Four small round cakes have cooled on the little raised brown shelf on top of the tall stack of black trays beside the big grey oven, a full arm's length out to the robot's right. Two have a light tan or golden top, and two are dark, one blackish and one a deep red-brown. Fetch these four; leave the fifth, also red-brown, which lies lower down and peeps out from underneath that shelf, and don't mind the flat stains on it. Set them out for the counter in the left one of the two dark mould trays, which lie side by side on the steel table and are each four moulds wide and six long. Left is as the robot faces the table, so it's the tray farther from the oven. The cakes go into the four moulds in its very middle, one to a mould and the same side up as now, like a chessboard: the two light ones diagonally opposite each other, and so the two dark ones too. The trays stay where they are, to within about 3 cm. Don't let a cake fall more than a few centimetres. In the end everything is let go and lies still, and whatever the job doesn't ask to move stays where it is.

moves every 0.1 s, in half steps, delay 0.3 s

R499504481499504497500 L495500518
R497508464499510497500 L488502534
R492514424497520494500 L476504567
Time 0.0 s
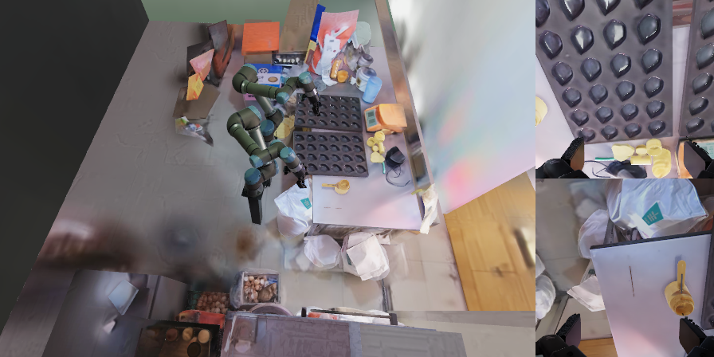C563 R566859423545589493521497598087 L597855562547588490520501598088

R487518404496528491500 L470504586500498500500
R473526368495536488500 L466502602
R464528359493540487500 L466502602501496498500
R448528347492544489500 L463504603
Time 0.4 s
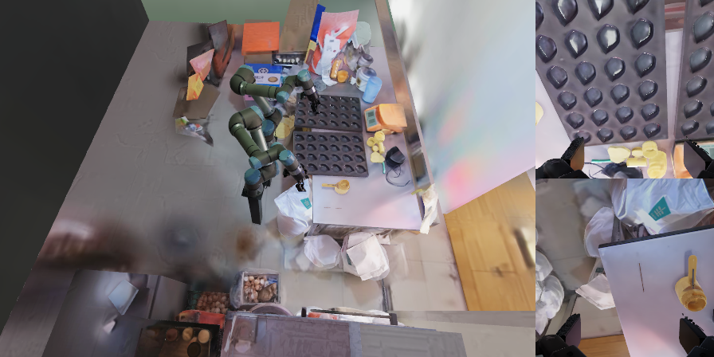C563 R565861415547587488528498596087 L595855570546588490520501598088

R443524351492544489500 L463504603
R431522354492542489500 L464504601
R426522358492540489500 L466504602498498499500
R416520364493540492500 L466502602
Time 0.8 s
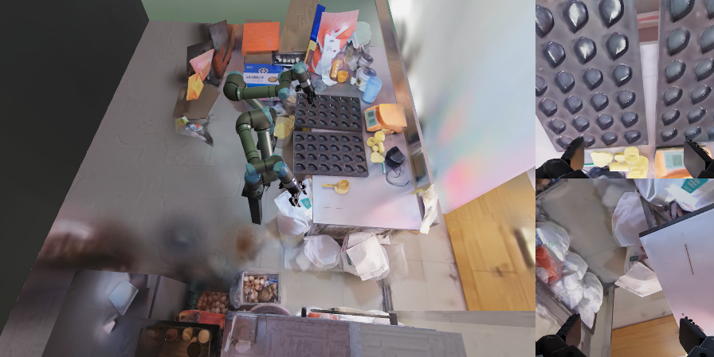C563 R558866390548583472551499586087 L589856588547588491518500598088

R410518365492540493500 L465502604
R403516370492538493500 L466502602501498498500
R399516373491536495500 L466504602
R396514378494536494500 L466504602
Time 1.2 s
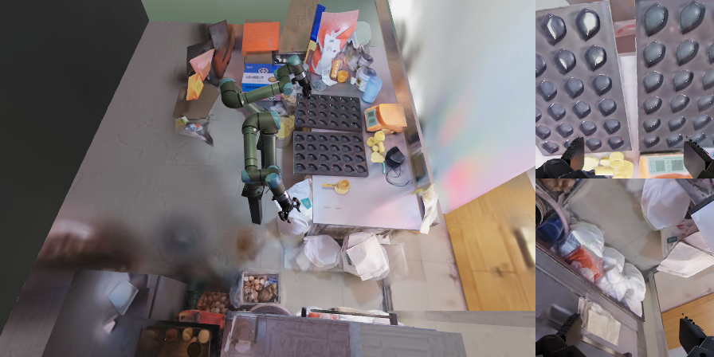C563 R544869364544578456571499570087 L582857607548587491517501598088

R394512379493536496500 L466504602500498500500
R387510382493536496500 L466502602
R384508383492534498500 L466502602501496498500
R380506387492534498500 L465502604
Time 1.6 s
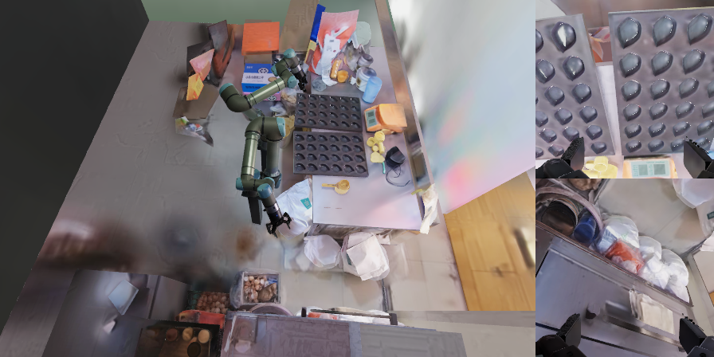C563 R526872341535575443585499552087 L576858625548587492516500599088

R381506390492532498500 L465504604
R376504394494532499500 L466504602
R375504396494532499500 L466504598498498499500
R371500398494532499500 L473502577
